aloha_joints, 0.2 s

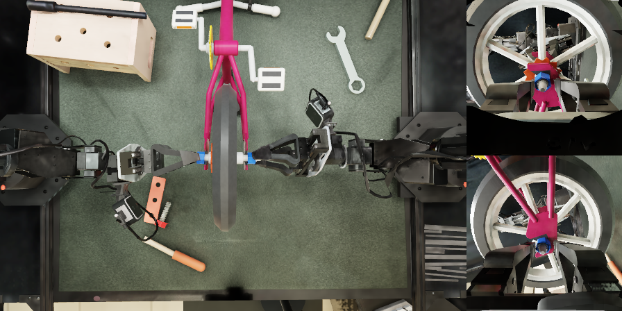R joints 1 3 61 2 -64 108, -1 -41 177, 1 100 0, -33 0 -94, 23. L joints -4 -1 67 -3 -64 94, -1 69 177, -1 -100 -1, 3 1 -100, 22. Camera -4 5 704, 1 -1 -100, -1 -100 1
[-0.067, -0.022, 1.173, -0.044, -1.123, 1.640, 0.37, 0.012, 0.060, 1.070, 0.032, -1.111, 1.882, 0.40]

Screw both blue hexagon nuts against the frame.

[-0.074, -0.025, 1.162, -0.059, -1.117, 1.628, 0.20, 0.010, 0.062, 1.059, 0.023, -1.112, 1.870, 0.19]
